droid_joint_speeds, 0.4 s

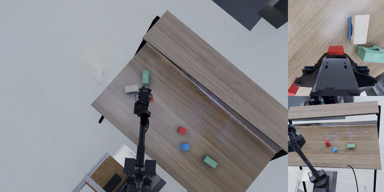R joints 34 21 1 1 67 -99, 301 216 89, 2 1 -100, 72 69 3, 29. Camera 219 148 1184, 8 7 -99, 63 -78 0

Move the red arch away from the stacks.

[-0.09, 0.22, 0.22, -0.01, -0.39, -0.08, 1.00]
